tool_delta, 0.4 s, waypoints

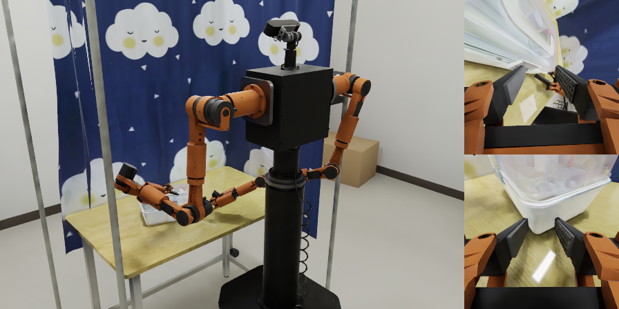R -149 904 1724, -85 50 15, 18 1 98, 42. L -262 807 1641, 49 51 71, 53 -82 22, 49. Camera 935, 0 34 94, 100 0 0

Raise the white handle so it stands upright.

R500501500500500500499 L508509487503480552491
